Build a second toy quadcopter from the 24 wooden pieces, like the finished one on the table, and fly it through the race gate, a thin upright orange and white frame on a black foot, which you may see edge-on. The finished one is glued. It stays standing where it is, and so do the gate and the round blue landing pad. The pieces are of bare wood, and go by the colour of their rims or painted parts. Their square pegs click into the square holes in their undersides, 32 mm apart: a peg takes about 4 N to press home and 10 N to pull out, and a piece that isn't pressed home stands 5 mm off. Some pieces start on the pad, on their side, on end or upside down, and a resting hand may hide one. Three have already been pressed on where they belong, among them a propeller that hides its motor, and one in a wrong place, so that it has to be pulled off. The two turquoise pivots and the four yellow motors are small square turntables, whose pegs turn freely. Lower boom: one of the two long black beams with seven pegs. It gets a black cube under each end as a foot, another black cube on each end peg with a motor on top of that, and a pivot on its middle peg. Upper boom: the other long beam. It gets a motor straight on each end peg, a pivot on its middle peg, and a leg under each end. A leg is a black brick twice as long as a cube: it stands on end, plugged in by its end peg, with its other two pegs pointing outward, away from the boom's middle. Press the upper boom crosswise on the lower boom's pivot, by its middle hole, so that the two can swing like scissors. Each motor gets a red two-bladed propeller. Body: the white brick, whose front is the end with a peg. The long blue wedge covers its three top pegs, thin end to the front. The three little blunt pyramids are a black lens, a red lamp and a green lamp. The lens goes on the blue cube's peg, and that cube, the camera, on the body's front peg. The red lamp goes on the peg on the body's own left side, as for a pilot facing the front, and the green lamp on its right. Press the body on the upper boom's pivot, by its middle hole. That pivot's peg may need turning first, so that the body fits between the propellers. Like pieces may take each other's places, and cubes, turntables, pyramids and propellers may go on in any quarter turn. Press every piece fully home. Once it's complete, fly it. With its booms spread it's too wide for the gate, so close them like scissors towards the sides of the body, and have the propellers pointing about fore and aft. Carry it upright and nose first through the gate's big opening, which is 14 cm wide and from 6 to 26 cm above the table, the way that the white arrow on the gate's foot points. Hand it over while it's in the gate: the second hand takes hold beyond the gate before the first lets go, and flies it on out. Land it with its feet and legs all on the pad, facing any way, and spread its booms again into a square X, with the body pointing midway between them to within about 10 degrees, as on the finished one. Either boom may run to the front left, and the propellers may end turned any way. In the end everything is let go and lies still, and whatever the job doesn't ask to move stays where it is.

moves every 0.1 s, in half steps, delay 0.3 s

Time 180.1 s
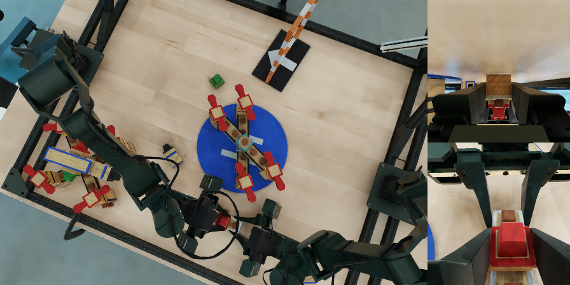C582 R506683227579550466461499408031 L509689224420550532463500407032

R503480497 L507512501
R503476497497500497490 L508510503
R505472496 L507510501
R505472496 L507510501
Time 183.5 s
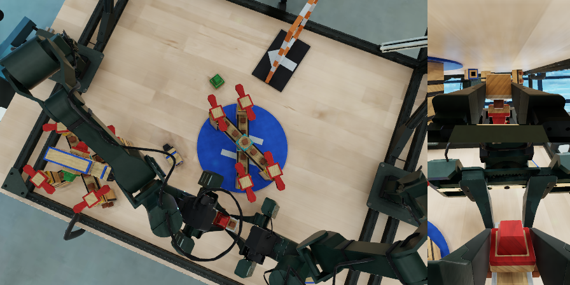C582 R505671229577553464458499409031 L506683226418545536459497409032

R493512514504502505490 L507514495
R497516503 L501502497
R487534499507504506490
R490534502505502507490
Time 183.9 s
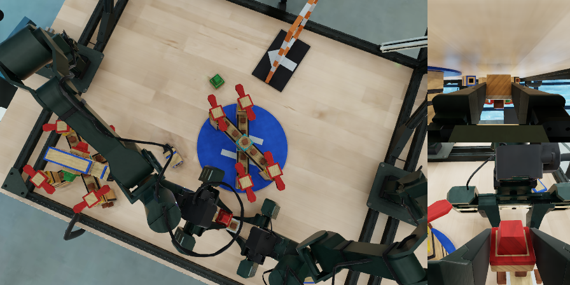C582 R507664231580549464460498408031 L507685225419547534461498408032

R490534502505502507490
R494524500504502505490
R497510499
R498506501
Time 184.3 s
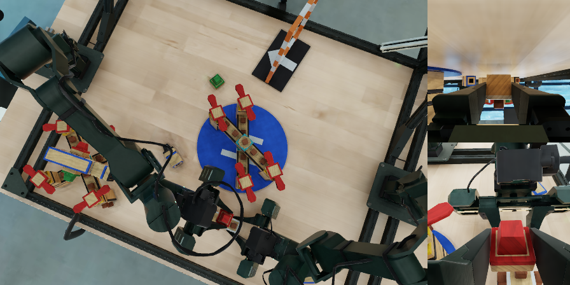C582 R506666231579549464459498409031 L507685225419547534461498408032

hold
hold
hold
hold
